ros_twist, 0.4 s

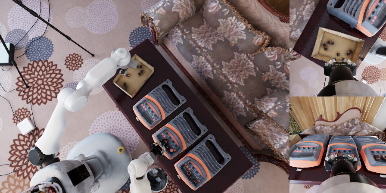R 607 -116 92, 78 9 -61, 11 -99 -1, 21. L 638 417 77, 0 0 -100, -82 -58 0, 30. Camera 500 -24 1447, 11 16 -98, 84 -55 0

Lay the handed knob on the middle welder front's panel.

right_twist: {linear: {x: 0.000, y: 0.000, z: 0.000}, angular: {x: 0.00, y: 0.00, z: 0.00}}
right_gripper: {position: 0.036}
left_twist: {linear: {x: 0.011, y: -0.001, z: -0.091}, angular: {x: 0.00, y: 0.00, z: 0.00}}
left_gripper: {position: 0.031}
